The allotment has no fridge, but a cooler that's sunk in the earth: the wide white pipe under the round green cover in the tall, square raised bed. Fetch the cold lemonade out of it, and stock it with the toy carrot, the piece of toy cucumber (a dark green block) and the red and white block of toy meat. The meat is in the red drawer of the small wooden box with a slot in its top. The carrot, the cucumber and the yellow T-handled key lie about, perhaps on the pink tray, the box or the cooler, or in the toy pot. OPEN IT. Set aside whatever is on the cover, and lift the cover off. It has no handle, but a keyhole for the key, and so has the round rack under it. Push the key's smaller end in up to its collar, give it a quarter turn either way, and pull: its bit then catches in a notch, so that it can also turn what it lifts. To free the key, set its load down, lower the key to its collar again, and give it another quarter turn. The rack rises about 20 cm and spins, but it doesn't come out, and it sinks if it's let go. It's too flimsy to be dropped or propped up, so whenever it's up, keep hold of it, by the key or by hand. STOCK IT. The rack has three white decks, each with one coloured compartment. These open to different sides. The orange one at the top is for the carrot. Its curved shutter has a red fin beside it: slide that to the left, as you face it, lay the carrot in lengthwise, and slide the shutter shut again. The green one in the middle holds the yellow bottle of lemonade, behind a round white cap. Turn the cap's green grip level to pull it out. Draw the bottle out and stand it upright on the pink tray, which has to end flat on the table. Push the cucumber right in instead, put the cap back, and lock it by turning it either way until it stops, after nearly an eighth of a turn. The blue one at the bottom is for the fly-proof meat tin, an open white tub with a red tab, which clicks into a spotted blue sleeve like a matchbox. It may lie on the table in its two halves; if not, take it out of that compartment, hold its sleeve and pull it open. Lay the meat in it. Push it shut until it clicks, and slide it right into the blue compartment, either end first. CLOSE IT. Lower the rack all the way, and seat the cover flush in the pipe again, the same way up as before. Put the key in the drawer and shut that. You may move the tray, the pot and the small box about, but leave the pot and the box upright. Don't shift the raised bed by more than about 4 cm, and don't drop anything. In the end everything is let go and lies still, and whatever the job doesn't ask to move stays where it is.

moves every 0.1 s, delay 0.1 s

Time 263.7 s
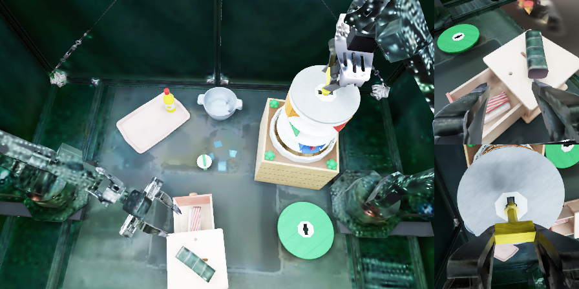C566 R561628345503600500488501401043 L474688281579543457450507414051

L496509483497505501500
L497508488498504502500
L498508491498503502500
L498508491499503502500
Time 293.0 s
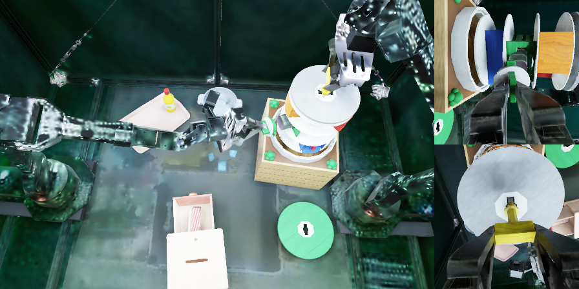C566 R561628345503600500488501401042 L531663337594521528521402506007

L502494496
L501494497
L501495497
L501496497
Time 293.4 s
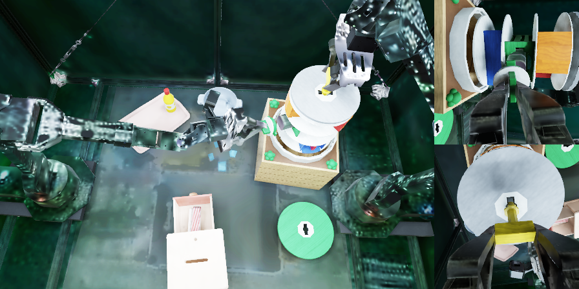C566 R561628345503600500488501401042 L531662336593521529520402505007

L501497498
L500498500
hold
hold
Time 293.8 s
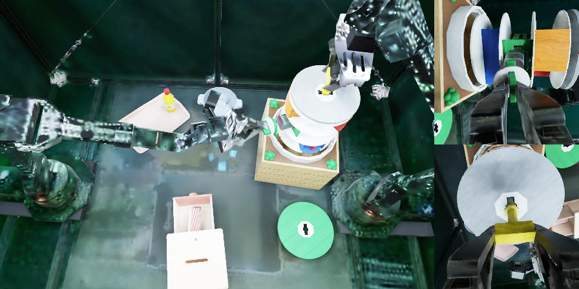C566 R561628345503600500488501401042 L531662336594520528520402505007

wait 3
L501499501
L503499500
L506500502499499500493
L509501504
L511502504499498502493
L511502505
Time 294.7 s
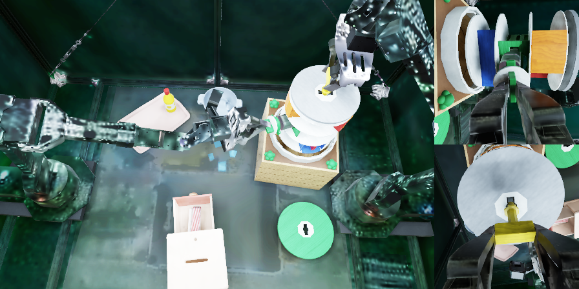C566 R561628345503600500488501401042 L533661337593520529520402504007

L509503503
L508503502499499501493
L508503503
L507502503500499501493
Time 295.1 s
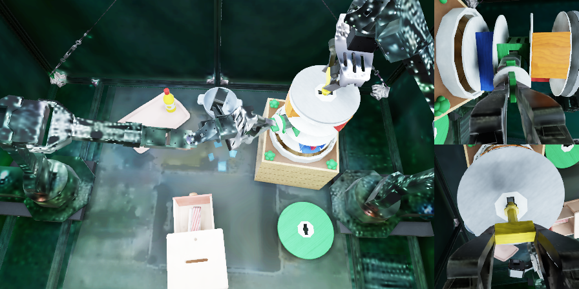C566 R561628345503600500488501401042 L536661337593521531521402505007

L505502504
L505503502499499501493
L504502502
L502503502
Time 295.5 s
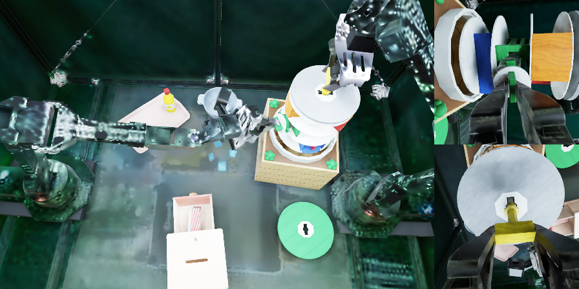C566 R561628345503600500488501401042 L538661338592522532522402504007

L501503501
L500503501
hold
L500502501
L501502500
L501502501
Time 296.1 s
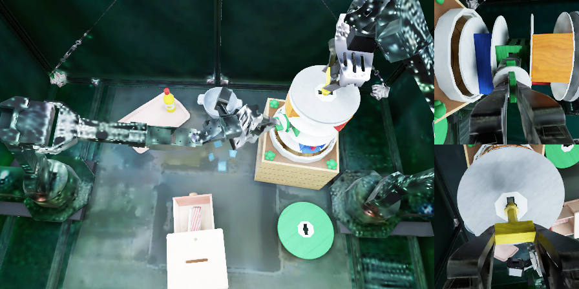C566 R561628345503600500488501401042 L539661338592522532522402505007

L500503500
hold
hold
hold
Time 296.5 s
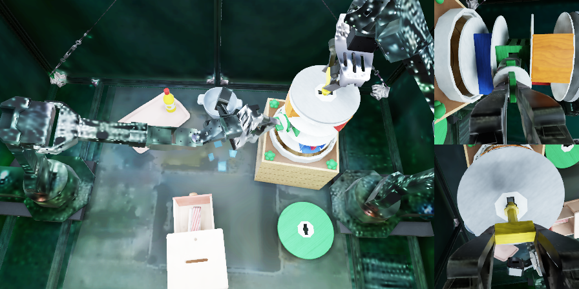C566 R561628345503600500488501401042 L539661338592522532522402505007

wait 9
L500502501
L501502501
L501502502500499501493
L501502502
L502501501
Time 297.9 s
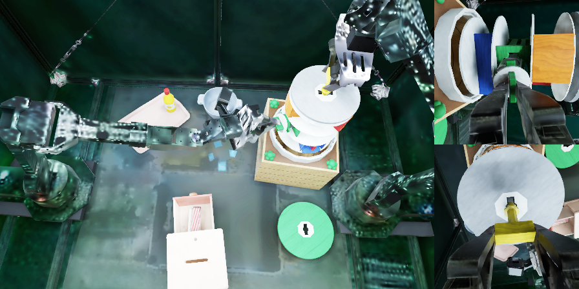C566 R561628345503600500488501401042 L539661338592522532522403505007

L502502502
L502502502
L501502502
L501502502
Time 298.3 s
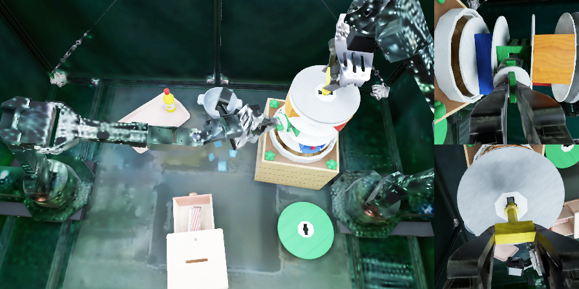C566 R561628345503600500488501401042 L539661338592523532522403506007

L501501501
L500502501
L500502501
hold
L500502501
L500503501
L500502502500499500493
L500502502
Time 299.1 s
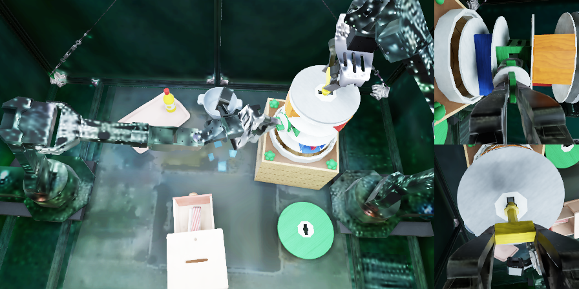C566 R561628345503600500488501401042 L539661338592523532522403505007

L501502503500498500493
L502502503
L503503503
L503502504
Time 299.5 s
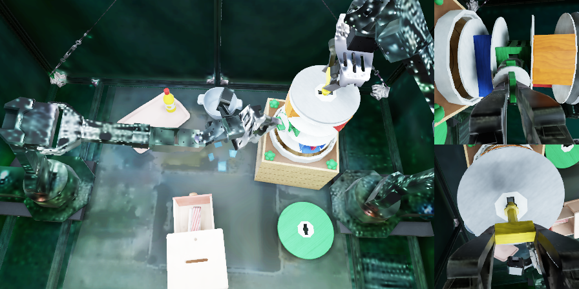C566 R561628345503600500488501401042 L540661338592522534522403505007

L503502503
L503502503
L503502502
L502502502
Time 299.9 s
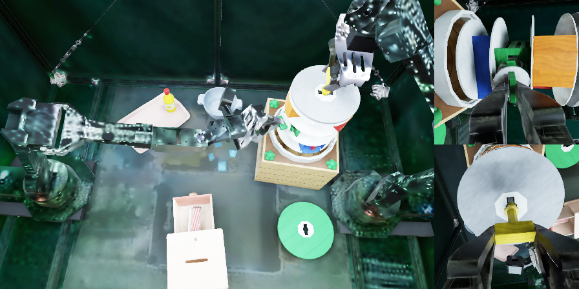C566 R561628345503600500488501401042 L541661339591522534522402505007

L501502502
L500501502
L500502502
L499502502
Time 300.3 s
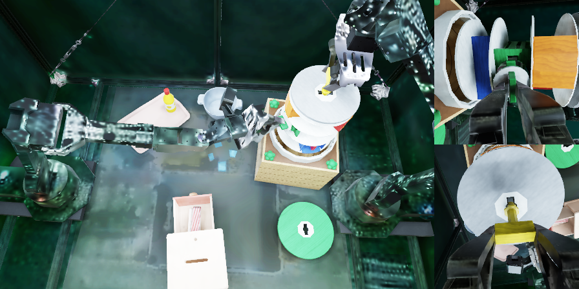C566 R561628345503600500488501401042 L542661339591522534522403505007

L500502501
L499502502
L500502502
L499502502
L500502501
L499501502
L500502502
L500502501
L499502502
L500502501
L500502501
L499502502
L500502501
L499502502
L500502501
L499502502
L500502501
L499502502
L499503502
hold
L499502502
L499502502
L500502502
L500502503
L501501502
L502501503
L502502504500499501493
L502500503
L503501502
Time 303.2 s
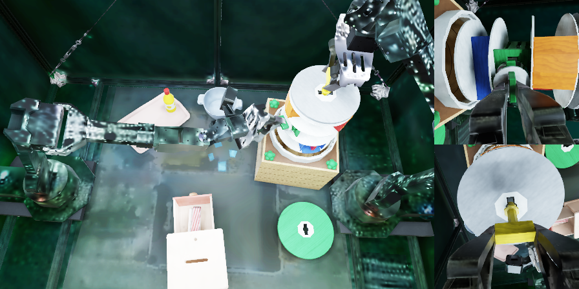C566 R561628345503600500488501401042 L542661339591522534522403505007

L503500503500499498493
L503501502501500496493
L502501502502500494493
L501501501504500494493
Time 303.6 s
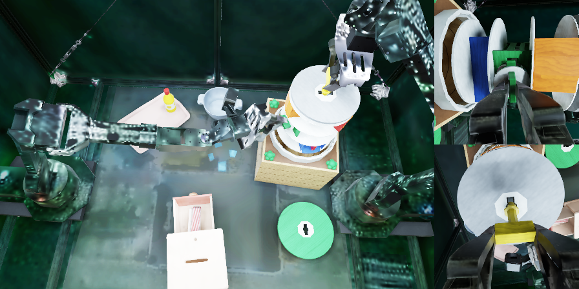C566 R561628345503600500488501401042 L543661340592520534519402506007

L500502501505500494493
L501501501505500494493
L500500501505500494493
L500501501504500495493
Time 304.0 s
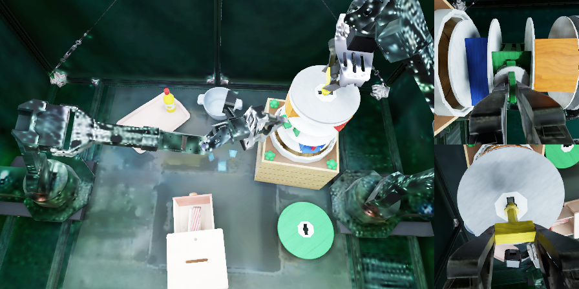C566 R561628345503600500488501401042 L544661340593511535510401504007

L500500500503501496493
hold
hold
hold
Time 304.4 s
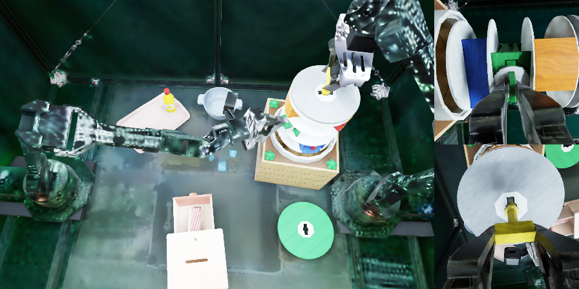C566 R561628345503600500488501401042 L544662340594506535506400501007

hold
hold
hold
L500500500500500499493
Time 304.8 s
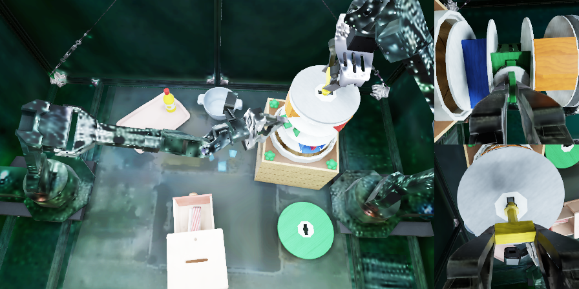C566 R561628345503600500488501401042 L544662340594505535505400501007

L501500501
L502501501501500498493
L503501501
L503501501
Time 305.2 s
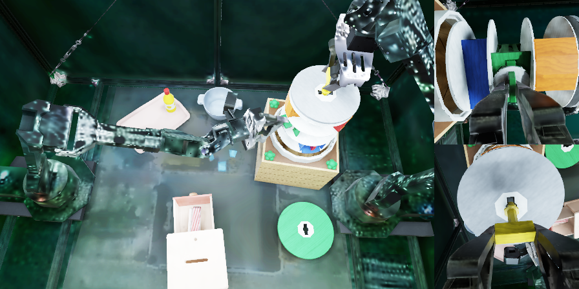C566 R561628345503600500488501401042 L544662340594504535504400501007

L504500501
L505500501
L505501502
L504500502
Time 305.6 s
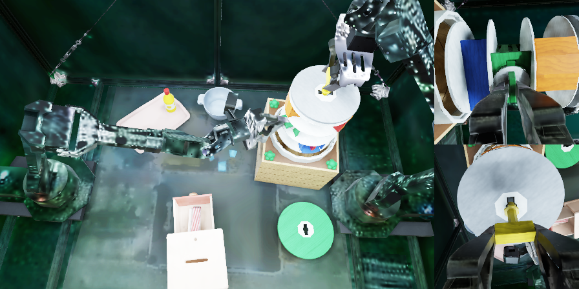C566 R561628345503600500488501401042 L545662340594503535503400500007

L504500502
L503500501
L503500501
L503500501
L503501501
L502499501
L503500501
L502500501
L503501501
L502500502
L502499501
L502500502
L502500501
L502500501
L502499502
L502501501
L503501501506501502493
L502500501512501504493
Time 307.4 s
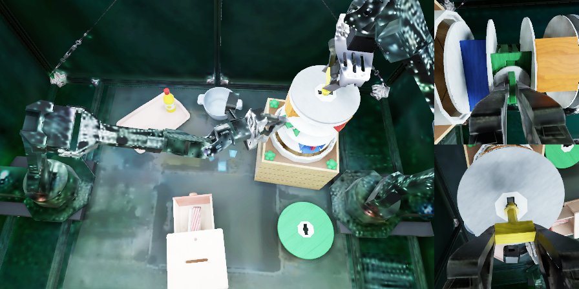C566 R561628345503600500488501401042 L545662340594503535504400499007

L502502502519501508493
L502500502524501510493
L502499503527501512493
L502501502528501512492
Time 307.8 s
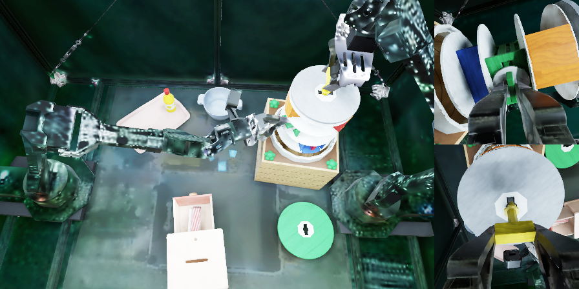C566 R561628345503600500488501401042 L546662340594503534512404476009

L502500501528501512491
L502501501528501512491
L502500500522501510493
L501499500518501508493
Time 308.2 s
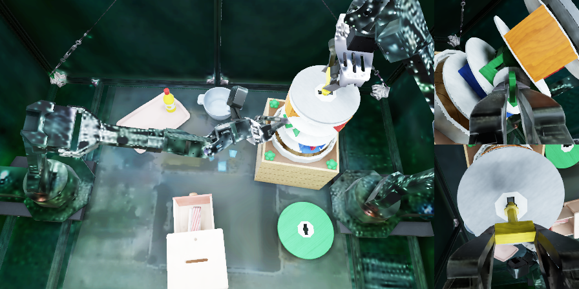C566 R561628345503600500488501401042 L546662341594503534523421444007

L501499499510501504493
L502501499504501502493
L502500499
hold
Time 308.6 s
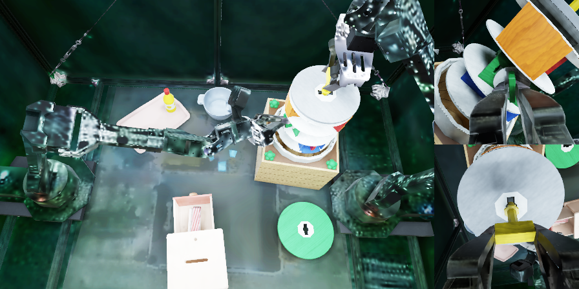C566 R561628345503600500488501401042 L546662341594504534526428435007

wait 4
L502501499
hold
L502502500
L502500499
L502502500
hold
hold
L502502500
L502501500502500501493
L501501500504500502493
L501501500504500502493
L502502499504500502493
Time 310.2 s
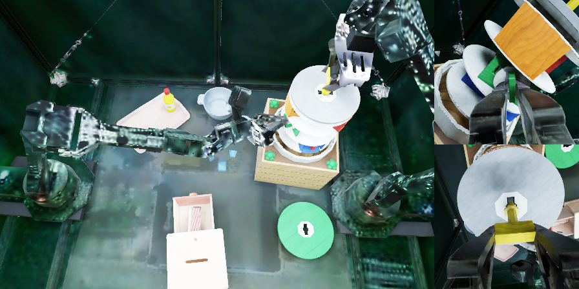C566 R561628345503600500488501401042 L546661341594504534527431433007

L502502499503500502493
L502502499
hold
L502502500
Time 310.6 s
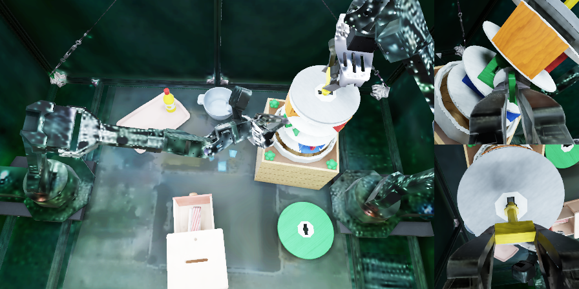C566 R561628345503600500488501401042 L546661341594504534528433431007

hold
L502502500
L502502500
L502502500
hold
L502502500
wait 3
L502502500
L502502500501501501514
L502501500501501500514
L502501498501500500511
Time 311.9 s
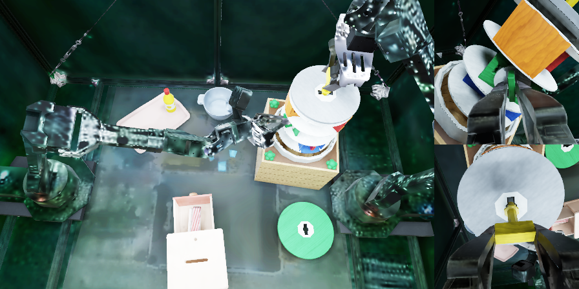C566 R561628345503600500488501401042 L546662341594505534528434431014

L500496500
L500497500
L501497498
L496496496
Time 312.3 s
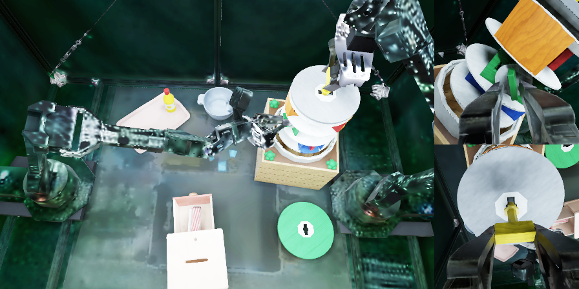C566 R561628345503600500488500401042 L546663341594505534529434431019

L492496495
L487496494
L484495492
L485493492
L487492493
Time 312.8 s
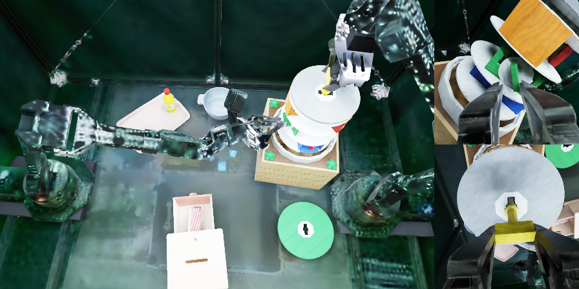C566 R561628345503600500488500401042 L542665341594506535530434431021

L489488494
L489483493500501497500
L489481493500501496500
L489482494501501496500
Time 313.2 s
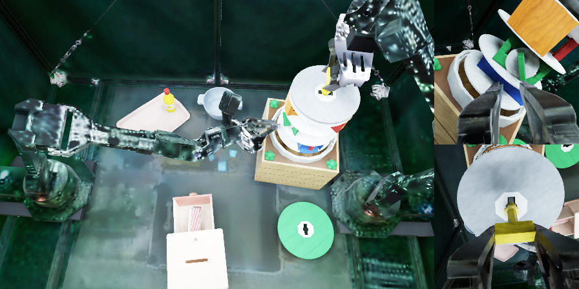C566 R561628345503600500488500401042 L538667340593508535531434432021

L492483493501501497500
L495484494501501497500
L497483493501501496500
L497485494501501497500
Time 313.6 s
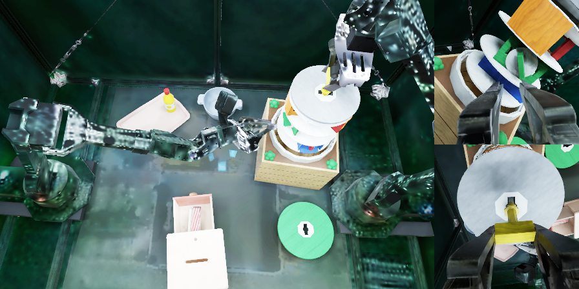C566 R561628345503600500488500401042 L537666340594507535531434431021

L498485494500500497500
L498484494500500497500
L499486495501501497500
L499492498
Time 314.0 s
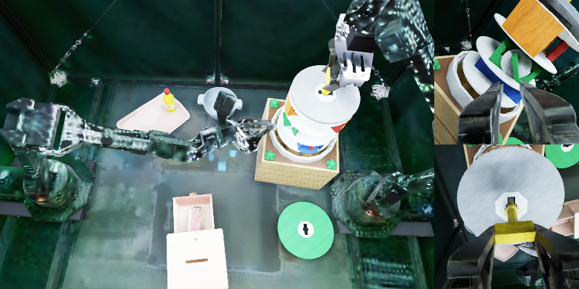C566 R561628345503600500488500401042 L537664339594506534529434431021

L499496501
hold
hold
hold
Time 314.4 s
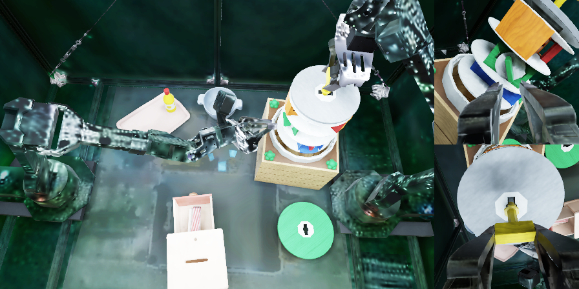C566 R561628345503600500488500401042 L536662338594504534528434430021

hold
L499500502501501501500
L499503502503503503500
L496507504508506506500
L494509508511508507500
R500500500500489500490 L493510511513510509500
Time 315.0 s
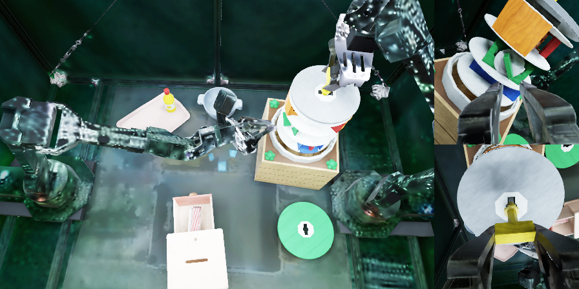C566 R561628345503600500488500401042 L536663338596506529526439425021

R501500500500478500490 L493511512514511510500
R500500500500464500490 L492511510515511510500
R500500500500455500490 L492511509516511510500
R500500500500451500490 L492511509515511510500
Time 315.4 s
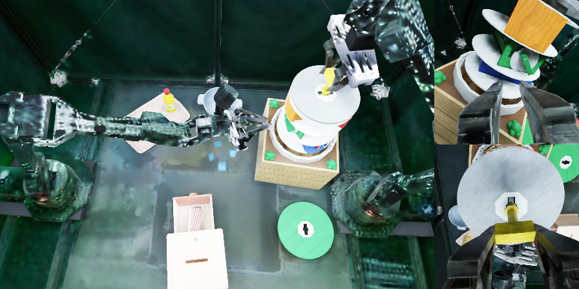C566 R561628345502600501521501402042 L534666341598511517520454414021

R500500501500451499490 L493512510515511510500
R500501501500451499490 L493511510514510509500
R500500501500451499490 L493511509514510509500
R499501501500450499490 L493509509514509509500
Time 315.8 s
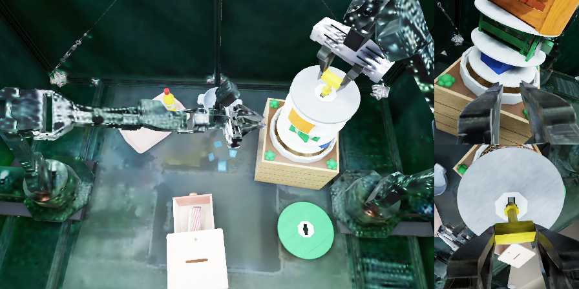C566 R561628345500600502576501435042 L532669343598519506512471405021

R499501501500450499490 L493509510514509509500
R500501501500450499490 L494508511514510508500
R500500501500451499490 L495505511514510507500
R500500501500451499490 L498503511514509507500
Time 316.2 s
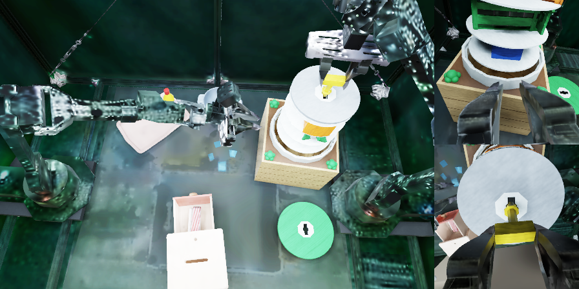C566 R562628345499600501600501495042 L529674345596529498502486401021

R499500502499451499490 L501504510513508506500
R499500501499458499490 L506503508509506504500
R499500501500467499490 L510504507504503503500
R499501501500473500490 L511506506
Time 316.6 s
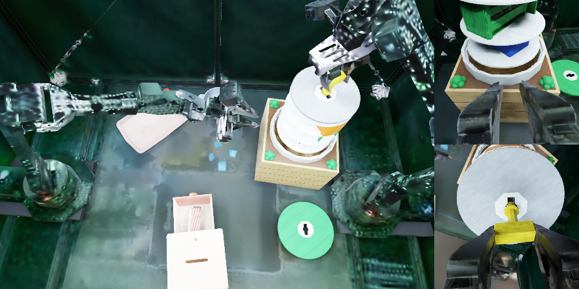C566 R562628345499600500586501551042 L529674346593535492492499400021

R499501501500476500490 L511506506501500501500
R498500501500468500490 L511506505
R498500500500459500490 L512505505
R498500501500470500490 L509505505
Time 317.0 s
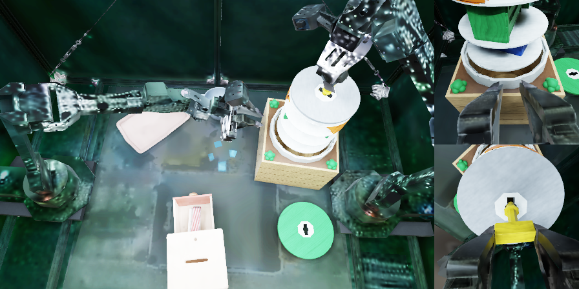C566 R562628345499600499560502580042 L531674347593536492491501400021

R499501501500468500490 L507505502
R498501501500459500490 L505505502
R498500500500451500490 L504504502
R498501499500450500490 L504503502
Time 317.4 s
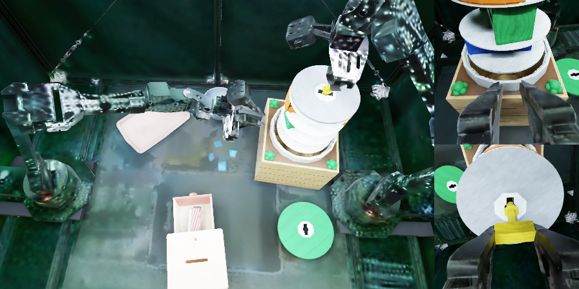C566 R562628346499600497516503599042 L532674347593536492491502400021

R499501499500450500490 L504505502
R499501499500450500490 L503503501
R499501499500450500490 L502501501
R499502499500450500490
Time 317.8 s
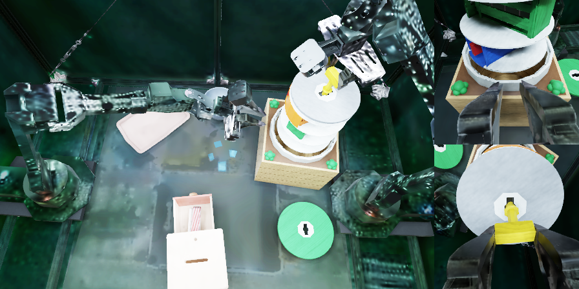C566 R562628346500600497453503588042 L533675348593536492492501400021

R499502499500450500490
R500502499500450499490
R500502499499457499490
R499502499499464499490
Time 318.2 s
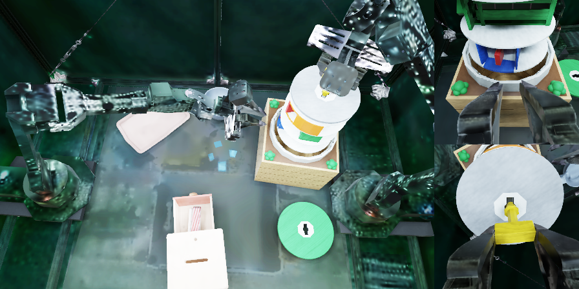C566 R561628346501600498410502543042 L533675348593536493492501400021

R500502499499480499490
R500502500499492500490
R500502499
R500502499
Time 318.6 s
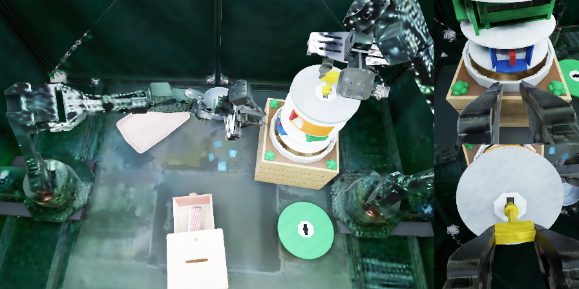C566 R561628346502600498402502520042 L533675348593536493492501400021

R500502499499502500490
R500503499499504499490
R500502500499504499490
R500502499
hold
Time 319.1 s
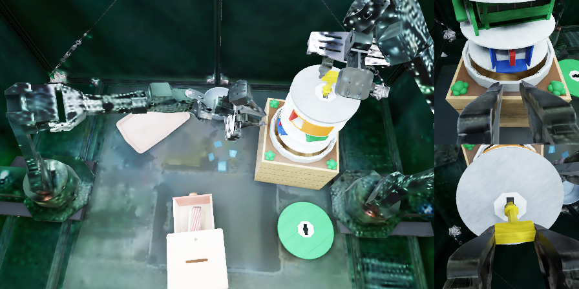C566 R561628346502600498403502523042 L534675348593536493492501400021

hold
hold
hold
hold
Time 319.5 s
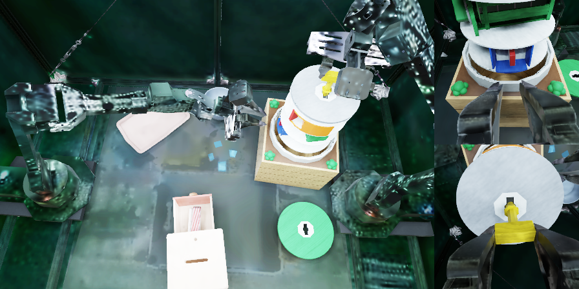C566 R561628346502600498403502523042 L534675348593536493492501400021

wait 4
L502501500
L504499499
L508499499
L511497498
L514499498
